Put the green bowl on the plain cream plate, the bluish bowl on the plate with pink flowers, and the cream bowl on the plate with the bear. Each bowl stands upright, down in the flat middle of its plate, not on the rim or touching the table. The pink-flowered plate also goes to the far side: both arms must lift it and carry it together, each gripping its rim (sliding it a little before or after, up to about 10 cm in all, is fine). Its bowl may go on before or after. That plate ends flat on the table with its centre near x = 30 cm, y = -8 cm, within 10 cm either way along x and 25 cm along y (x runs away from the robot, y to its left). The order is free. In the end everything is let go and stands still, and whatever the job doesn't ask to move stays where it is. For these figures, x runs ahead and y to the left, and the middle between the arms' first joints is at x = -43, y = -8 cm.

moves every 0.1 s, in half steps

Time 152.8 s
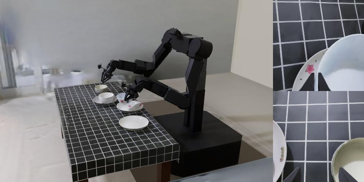C520 R428671774447581474465508594041e522650821 L479674681438578510481473594004e577668660

L542540534
L536538527499502498496
L529532523
L519528518499502498496
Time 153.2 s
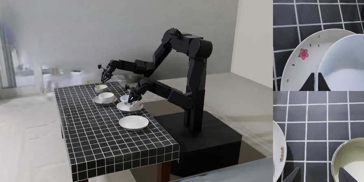C520 R428671774447581474465508594041e522650821 L484679685439578511482473595004e583670662

L513526511e518504497
L512528507e515502496
L514532505
L514532505
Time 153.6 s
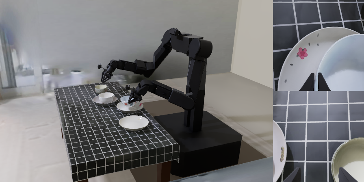C520 R428671774447581474465508594041e522650821 L484681686437577510483474595004e584670662

L514530507
L512530505
L509530504
L509528504
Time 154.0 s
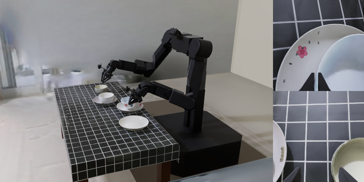C520 R428671774447581474465508594041e522650821 L485683686437577510483474595004e585671662

L511524503
L511518503
L509516504
L509516504
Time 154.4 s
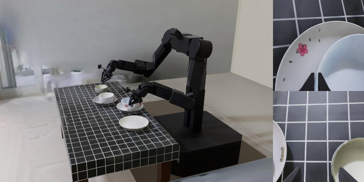C520 R428671774447581474465508594041e522650821 L485685687438578510483474595004e586671662

L507514502
L502508501
hold
hold
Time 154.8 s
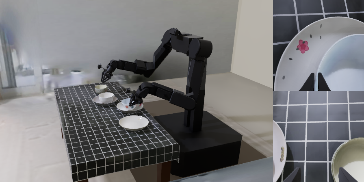C520 R428671774447581474465508594041e523650821 L486686687439579510482474595004e586671663

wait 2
R500502515 L500502500
R498502530502500499500 L500506500
R494506562 L500508500500502500508
R489506584504504501500 L502510501
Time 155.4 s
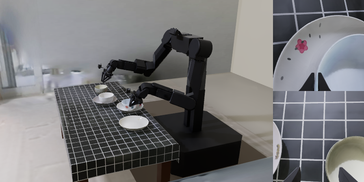C520 R428672779447580473464507593041e523649824 L486687687439578511483474595004e587671663

R491508588504506501500 L502508499
R495510580 L502508499500500500514
R495508580 L502506499502500499510
R492508587504504499500 L504508499501500498506
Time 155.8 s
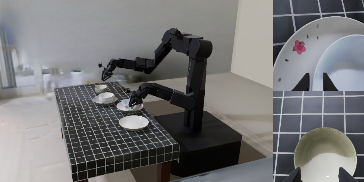C520 R427673793446580474464506593041e526645831 L485687688438577512484473595015e587671663

R491506581506506498500 L505504495499498498513
R494506568 L505502495499498498513
R496504540 L506480490499498498511
R499502525 L508460485
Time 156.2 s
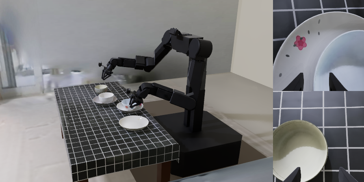C520 R426674803447581477466505594041e527642835 L487686688441579512483473595029e587671662

R500498508 L498432471497498503505
R499498504 L493424458493498506500
R499498504 L485436460494496508500
R499496504 L480456456493494506508
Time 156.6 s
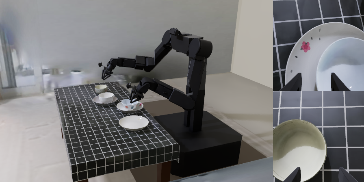C520 R426674803447581477466505594041e527642835 L487677685440579511484475595034e584669659

R499498504 L479474454492494500508
L476474449490494501505
L477478452492494502500e475480461
L485488459494492500500e482482463
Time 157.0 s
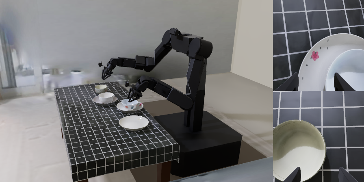C520 R425674803447581477466505594041e527642835 L484673678440579506481478596039e580667655

L489492466494496500500
L488492487
L491496490496500499500
L488496485
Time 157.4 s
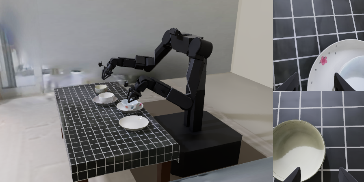C520 R425674804447581477466505594041e527642835 L483672675440580504480480596039e578666652

L487494481494498500500e482482472
L488494478494498500500e483480467
L492496486494502500500
L495498495
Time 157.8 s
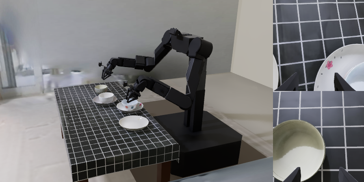C520 R425674804447581477466505594041e527642835 L482671672440580501479483596039e577664648

hold
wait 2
L498500499498500499504
L498498499
L497496497
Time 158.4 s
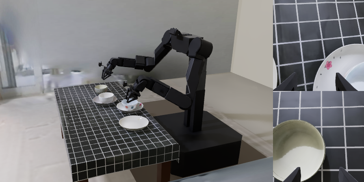C520 R425674804447581477466505594041e527642835 L481671673440580501479483596042e576663648

L499498496
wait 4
R493510498
R486518493
R474538486500498500500
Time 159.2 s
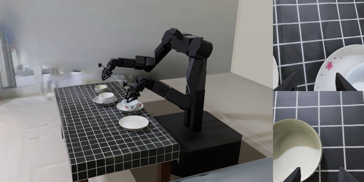C520 R424677805446581477467505594041e526642835 L481671672440580500479484596042e576663648

R460552474
R465556470
R476558465
R486552471
